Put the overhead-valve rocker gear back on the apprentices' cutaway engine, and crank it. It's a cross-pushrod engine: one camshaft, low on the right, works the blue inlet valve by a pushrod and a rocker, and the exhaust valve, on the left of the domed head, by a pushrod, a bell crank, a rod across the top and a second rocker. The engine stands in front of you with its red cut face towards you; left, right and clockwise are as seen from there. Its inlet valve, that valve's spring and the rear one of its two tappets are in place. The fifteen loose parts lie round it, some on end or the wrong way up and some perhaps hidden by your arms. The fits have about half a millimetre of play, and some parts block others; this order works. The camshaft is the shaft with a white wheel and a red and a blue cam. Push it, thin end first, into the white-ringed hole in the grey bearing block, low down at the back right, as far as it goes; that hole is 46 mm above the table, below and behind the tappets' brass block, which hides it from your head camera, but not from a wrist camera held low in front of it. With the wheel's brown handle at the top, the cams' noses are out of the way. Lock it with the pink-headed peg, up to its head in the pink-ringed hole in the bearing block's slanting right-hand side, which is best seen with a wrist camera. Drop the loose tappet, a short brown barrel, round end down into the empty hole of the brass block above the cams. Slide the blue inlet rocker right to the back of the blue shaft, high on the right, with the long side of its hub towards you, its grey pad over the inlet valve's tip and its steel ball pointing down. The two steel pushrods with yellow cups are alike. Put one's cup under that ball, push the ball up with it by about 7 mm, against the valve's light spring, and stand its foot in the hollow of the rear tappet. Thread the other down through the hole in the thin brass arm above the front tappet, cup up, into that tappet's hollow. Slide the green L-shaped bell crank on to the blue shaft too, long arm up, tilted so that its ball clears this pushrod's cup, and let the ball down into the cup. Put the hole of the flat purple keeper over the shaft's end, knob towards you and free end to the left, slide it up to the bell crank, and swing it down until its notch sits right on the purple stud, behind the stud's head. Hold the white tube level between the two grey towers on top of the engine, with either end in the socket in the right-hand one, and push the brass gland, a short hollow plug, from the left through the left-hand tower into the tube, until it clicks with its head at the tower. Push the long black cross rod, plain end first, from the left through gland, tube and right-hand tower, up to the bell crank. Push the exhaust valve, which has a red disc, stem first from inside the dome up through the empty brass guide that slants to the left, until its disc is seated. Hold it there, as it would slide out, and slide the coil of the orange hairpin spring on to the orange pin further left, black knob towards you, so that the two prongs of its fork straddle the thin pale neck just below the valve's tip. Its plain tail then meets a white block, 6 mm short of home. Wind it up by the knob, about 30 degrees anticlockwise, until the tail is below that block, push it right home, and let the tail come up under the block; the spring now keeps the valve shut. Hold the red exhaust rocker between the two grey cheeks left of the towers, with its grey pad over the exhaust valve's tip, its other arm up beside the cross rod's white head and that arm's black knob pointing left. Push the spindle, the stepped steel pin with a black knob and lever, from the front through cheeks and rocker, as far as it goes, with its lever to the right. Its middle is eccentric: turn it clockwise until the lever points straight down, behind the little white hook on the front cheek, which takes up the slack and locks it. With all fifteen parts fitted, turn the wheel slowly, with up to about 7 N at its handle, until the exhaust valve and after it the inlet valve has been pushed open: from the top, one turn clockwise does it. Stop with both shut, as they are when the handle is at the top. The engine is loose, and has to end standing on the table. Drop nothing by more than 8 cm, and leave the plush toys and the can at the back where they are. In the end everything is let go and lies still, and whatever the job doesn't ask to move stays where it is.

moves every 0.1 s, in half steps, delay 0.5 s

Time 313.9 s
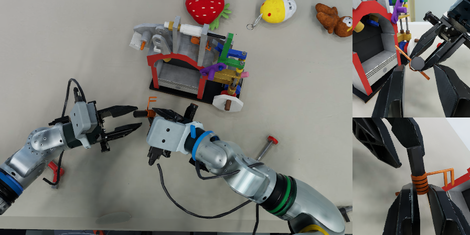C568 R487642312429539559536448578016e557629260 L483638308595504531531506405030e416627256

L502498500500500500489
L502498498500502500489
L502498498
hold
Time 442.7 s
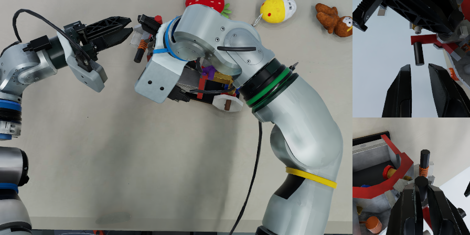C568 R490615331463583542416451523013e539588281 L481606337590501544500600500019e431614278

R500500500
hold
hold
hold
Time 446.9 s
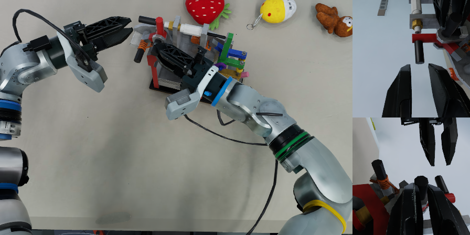C568 R490614332417490555510401496013e556616270 L481606337590501544499600500019e431614278

R494498496
R494496494
R494496494
R503498488
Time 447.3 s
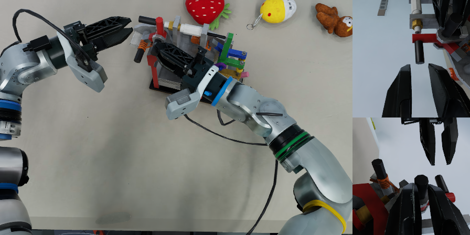C568 R492615333418490557510401496022e556616270 L481606337590501544499600500019e431614278

R515502485
R517502483
R509498488
R507496490
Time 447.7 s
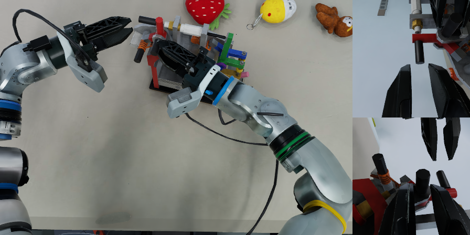C568 R491615333418490557510401496021e556616270 L481606337590501544499600500019e431614278

R510498492
R511498489
R511498489
R511498489
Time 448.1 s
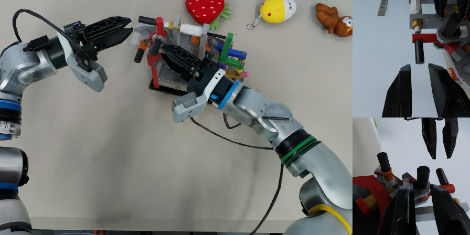C568 R494616331418491557509400497021e558616268 L481606337590501544499600500019e431614278

R508498492
R502498494
hold
hold
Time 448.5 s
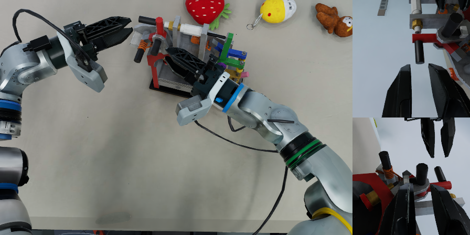C568 R496616329418491557509400496021e559616266 L481606337590501544499600500019e431614278

hold
hold
R515520483497504486504 L498506492488500493513
R528542467495508472500 L497512484475502485513
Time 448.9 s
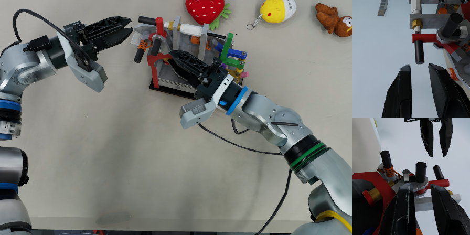C568 R497616328418490556509400496021e561615265 L481606337590501544499600500019e431614278

R522540467495506472500 L499506484477502485508
R516542461495504470500 L501500484475502483509
R524552457494506466500 L499506482471502481509
R522546463495504470500 L499504484475502483505
R520548465495504470505 L499502484475502481509
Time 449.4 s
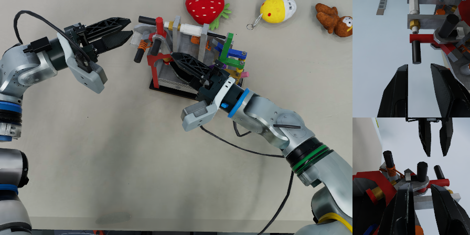C568 R499617327419494558505400497023e562615264 L481607336590501544501600495027e431616278

R528558467492506464505 L499506480469502482508
R525548473495506470500 L497506484475502485500
R525548479495506470500 L499504484475502483509
R533558482492508464500 L497508482471502481509
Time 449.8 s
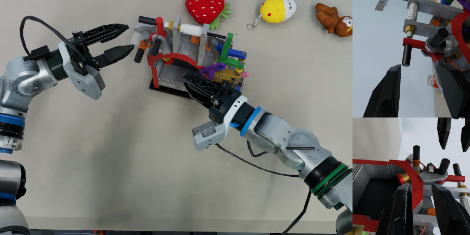C568 R505626319422513561485401501024e568610255 L481610333590500544512596476039e428620274

R547572488490512454500 L497514476463502478512
R548574494490510452500 L497510474461502476508
R550576503490512452500 L499510474461502476512
R555576509492512452500 L499510476461502476509
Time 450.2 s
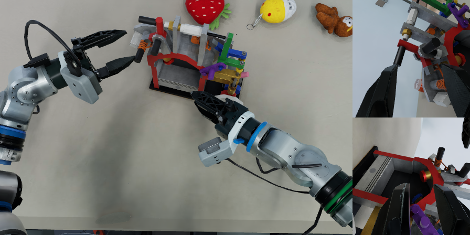C568 R509632315427526563470405504028e570608251 L480611330590498543520590462048e426623271

R557574515492512452500 L499512476461502476513
R553570513492510454500 L497512478463502478509
R539550510494508466500 L497506484475500483505
R524530505497506482500 L495506484475500483506
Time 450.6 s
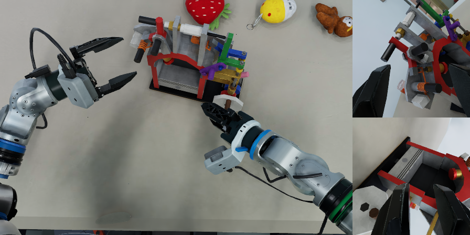C568 R516644313441548565445417512028e570606249 L480615326590496542531574441065e423626266

R512514501498502492500 L495510482469500482505
R506510500 L495514478461502478500
R504508498 L497514476461502478500
R502508498 L497514478463502478500
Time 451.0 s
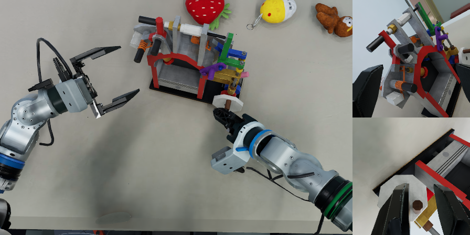C568 R524654316459563566428433519028e570607251 L480617321590494542539555426077e420628261

R502508498 L497510480469502482500
R504506500 L495508484475500485500
L496504490486500491500
L496506492486500493500
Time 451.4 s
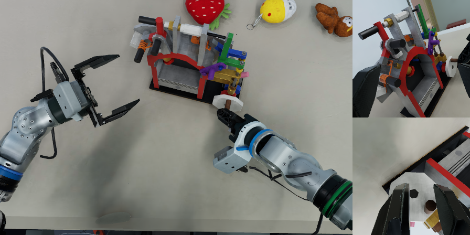C568 R526655316461564566427435520028e570608251 L479620318590492543543532416081e418629257

L496508490484500491500
L497512488479500489500
L497508488481500489500
L498506494490500495500
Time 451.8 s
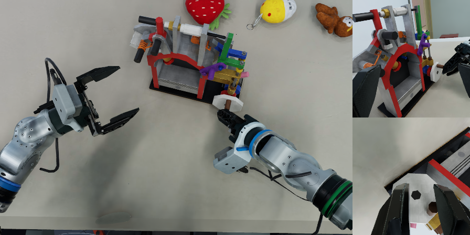C568 R526656316462565566426436520028e570608252 L479622314590490543544514411081e417630254

L496504496
L496502500
L496502500
L498504500
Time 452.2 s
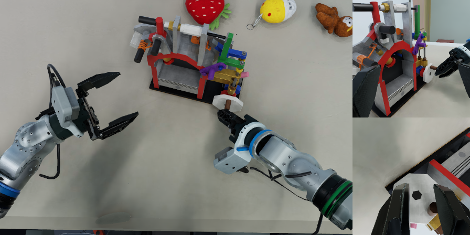C568 R526656316462565566426436520028e570608252 L479623313589489544544501410081e416630253

L498504500
hold
hold
hold
